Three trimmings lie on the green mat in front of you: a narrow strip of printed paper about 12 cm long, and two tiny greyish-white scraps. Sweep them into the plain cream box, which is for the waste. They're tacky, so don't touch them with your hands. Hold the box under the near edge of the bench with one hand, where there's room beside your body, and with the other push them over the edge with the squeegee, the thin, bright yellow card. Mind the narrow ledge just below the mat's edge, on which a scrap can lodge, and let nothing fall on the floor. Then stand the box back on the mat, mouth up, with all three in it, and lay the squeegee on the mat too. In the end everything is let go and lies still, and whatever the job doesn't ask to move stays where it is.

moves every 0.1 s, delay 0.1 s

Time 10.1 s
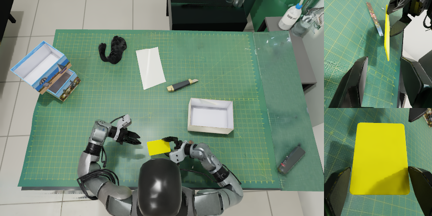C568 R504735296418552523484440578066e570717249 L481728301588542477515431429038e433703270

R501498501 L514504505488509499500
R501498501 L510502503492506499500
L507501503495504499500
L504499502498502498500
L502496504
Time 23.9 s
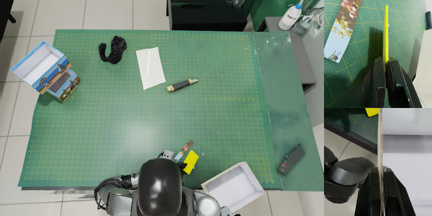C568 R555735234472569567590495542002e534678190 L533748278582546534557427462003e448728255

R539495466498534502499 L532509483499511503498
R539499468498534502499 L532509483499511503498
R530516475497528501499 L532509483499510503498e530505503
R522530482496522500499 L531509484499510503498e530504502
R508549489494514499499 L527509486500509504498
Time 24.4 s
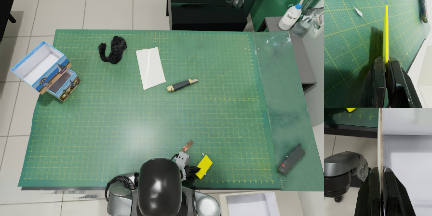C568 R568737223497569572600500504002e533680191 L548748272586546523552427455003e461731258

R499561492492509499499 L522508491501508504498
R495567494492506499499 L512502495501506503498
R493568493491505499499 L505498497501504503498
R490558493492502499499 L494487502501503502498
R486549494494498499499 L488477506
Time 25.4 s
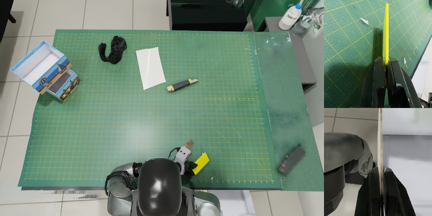C568 R558775230490573568599501513002e536706197 L541746279581556517554441440003e458726266

R476497508503484501499 L471479530517512494498e470482505
R483497505502490501499 L471481531511508493498
R489497503501494500499 L470483530504505493498
R494498499 L470484530494500492498
R497498498 L469485529488496492498
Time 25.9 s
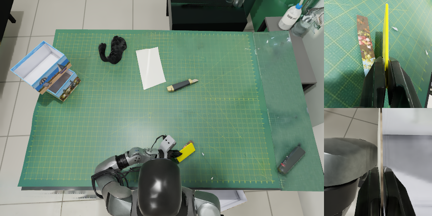C568 R551774234477570567595500532002e537706197 L524746291583554515546448429003e444718269

R498499496 L472485526484494491498
R499498496 L476484524484494491498
R499499495 L484484519489496492498
R499498496 L490484515494497493498e501500501
R499499497 L498484510499498494498e503504499
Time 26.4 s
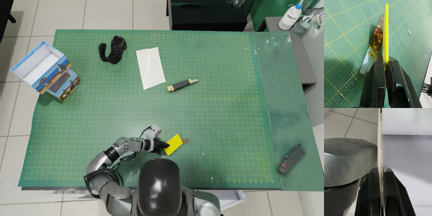C568 R550774234477571567594500533002e537706197 L511746300584554509550432447003e439712270

R500499498 L502484509502499494498
L504484509504500495498
L506485507504500495498
L507485506504501495498
L507484506504501495498
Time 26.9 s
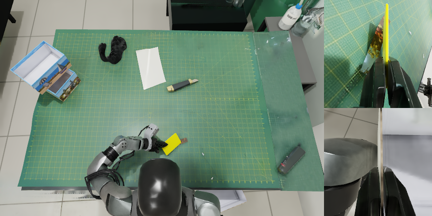C568 R550774234477570567595500532002e536706197 L510746301584554509551430450003e439713269

L507486505504501495498
L505490504502500496498
L503494502
L501497501
hold
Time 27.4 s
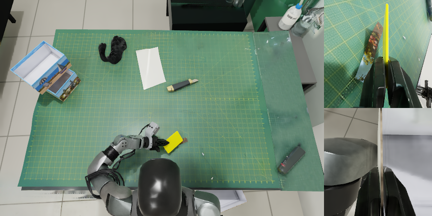C568 R550774234478570567595500532002e536706197 L511743302586550510548429448003e439713270

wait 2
L496499504
L491500508
L480502516499499502498
L471505522499499503498
L468507523498498504498
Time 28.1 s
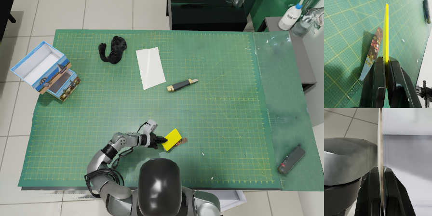C568 R550774234478570567595500532002e536706197 L507741307587549510547429448003e439711271

L469512521497498504498e502495506
L478518512497499503498e505501504
L485521508499499503498
L492519504
L495520501
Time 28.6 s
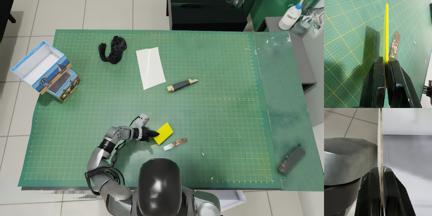C568 R550774234478570567595500532002e536706197 L500745313586551511549429449003e440709273

L497520499
L497518499
L496516499
L495516497498500504498
L495515497498500504498
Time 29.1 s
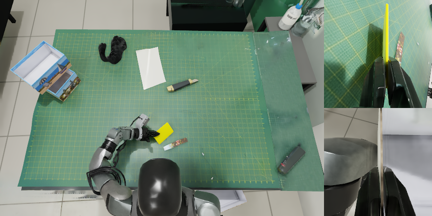C568 R550774234478570567595500532002e536706197 L500748314587548511546428449003e441710273

L495515496498500505498
L495515496498500505498
L494515496498499506498
L494515496498499506498
L494515496498499506498
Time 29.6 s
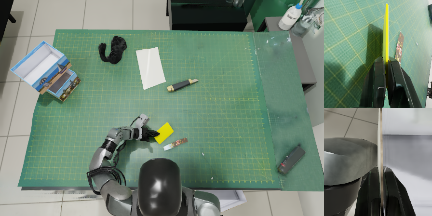C568 R550774234478570567595500532002e536706197 L500748314588547511545428448003e441711273

L494514496497499505498
L494514496497499505498
L494514496497499505498
L495514496497500505498
L495513496497500505498
L495513496498500505498
L494513496498499506498
L494513496498499506498
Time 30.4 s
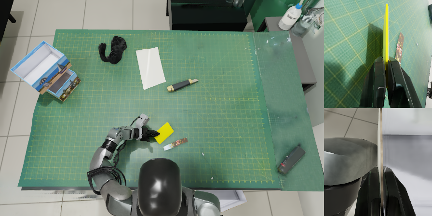C568 R550774234478570567595500532002e536706197 L500748314588547511545427449002e441711273

L494513496498499505498
L494514496497499505498
L494514496497499505498
L495512494497498505498
L498509493497498505498
L505508487497495505498
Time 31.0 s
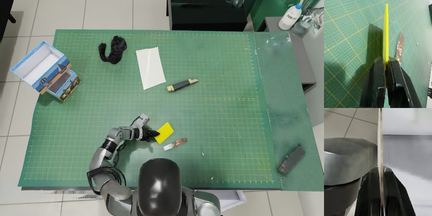C568 R550774234478570567595500532002e536706197 L501748314587548512546428448002e441711273

L512507481497493504498
L519507476497492503498
L524507473497493503498
L528508473497494503498
L528508474497494503498
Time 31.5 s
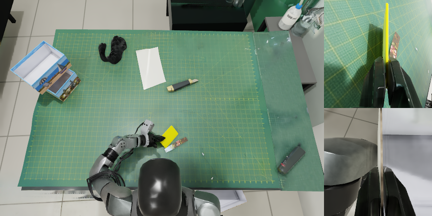C568 R550774234478570567595500532002e536706197 L508748308584549522553429454003e441717266

L529509476497496503498
L529509477497497503498e521523486
L530509477497499503498e524522488
L528509478498500504498
L526508483500502504498
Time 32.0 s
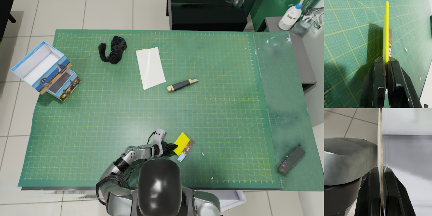C568 R550774234478570567595500532002e536706197 L523748299583550526556428460003e450726261

L530509481500504503498
L532509480499507503498
L532510480499508503498
L531510479499511504498
L531510477499513504498
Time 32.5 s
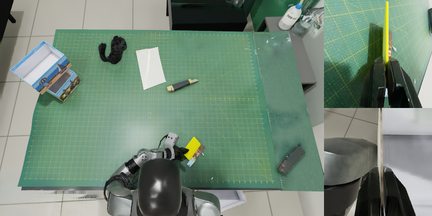C568 R550774234478570567595500532002e536706197 L536748294584549522554428456003e458729262

L530511476499517504498
L529512474499519503498
L525512473499521504498
L522512471499522504498
L518512471499522504498
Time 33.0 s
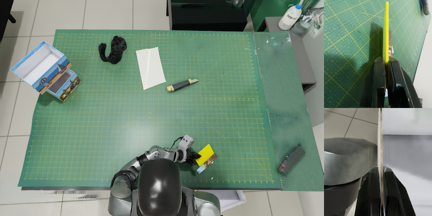C568 R550774234478570567595500532002e536706197 L549748286587549502542428445003e468726268

L516512471499522504498
L513512472499522504498
L511512471499522504498
L508512472499521504498
L506512473500521505498
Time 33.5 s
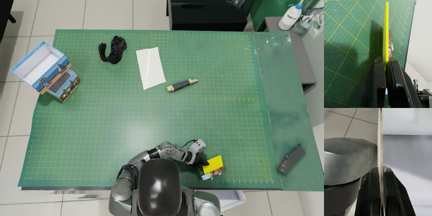C568 R550774234478570567595500532002e536706197 L557748276584549476523428434003e477719274

L502512479500516505498
L499512483500512505498e513495499
L495512490500506504498
L494511493501504505498
L493511496500502505498
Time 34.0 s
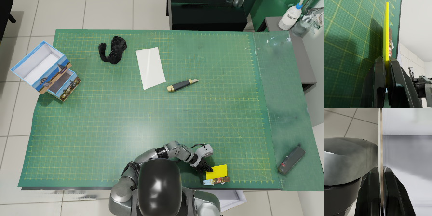C568 R550774234478570567595500532002e536706197 L560748270579548462511428431003e484715276

L493512497501502505498
L493512497501502505498
L493512497501502505498
L494511498501501505498
L494511498501501505498
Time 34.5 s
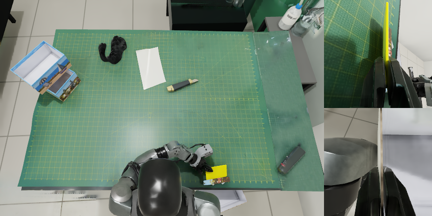C568 R550774234478570567595500532002e536706197 L560748270579548461510428432003e484715276

L494511498501501505498
L494511498501501505498
L494510498501501505498
L494510498501501505498
L494511498501501505498
L494511498501501505498
L494511498501501505498
L494511498501501505498
L495509495501505505498
L496508493501508505498
L498507488501514505498
L500505484500517504498
L500505481500514503498
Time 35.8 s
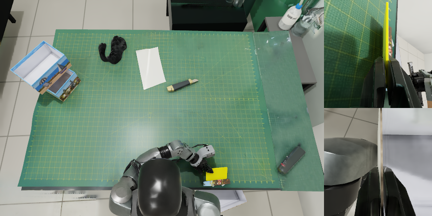C568 R550774234478570567595500532002e536706197 L561748268573550454504429430003e487713276

L500506481500508502498
L499505480500504501498
L500506477501503502498
L499504476501502503498
L499503476500501503498
